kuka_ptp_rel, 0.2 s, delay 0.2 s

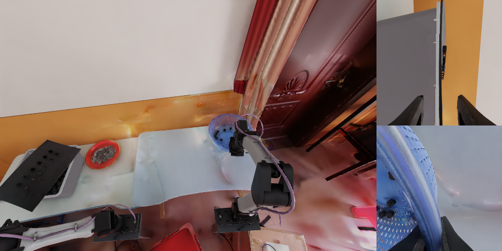R joints -6 88 59 -46 0 91, 318 -325 178, 27 -3 -96, -95 11 -27, 10. L joints 108 139 62 66 84 -80, 25 746 143, 91 41 -2, 1 2 100, 31. Camera -91 -40 944, 62 -4 -79, -6 -100 0

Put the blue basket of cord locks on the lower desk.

R: PTP_REL {A1 5.78, A2 -2.15, A3 -0.71, A4 -1.14, A5 0.06, A6 0.26}
R: GRIP(0.0)
L: GRIP(31.9)
